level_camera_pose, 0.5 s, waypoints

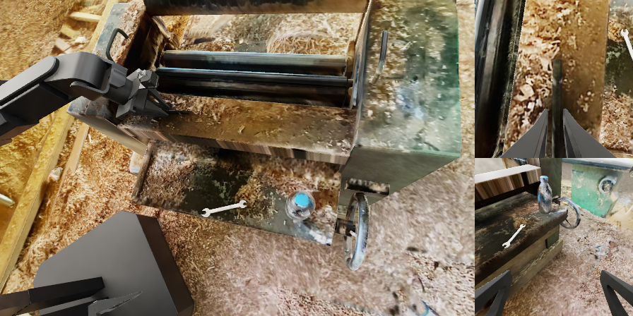R -286 504 -141, 80 37 47, 50 0 -87, 99. L -286 492 302, 49 87 -4, -10 1 -100, 16. Camera 651, -20 93 32, 98 21 0
R428626215580537547550500413099 L428623326549587496490501400016

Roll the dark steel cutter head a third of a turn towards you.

L429613335559581505520492402100
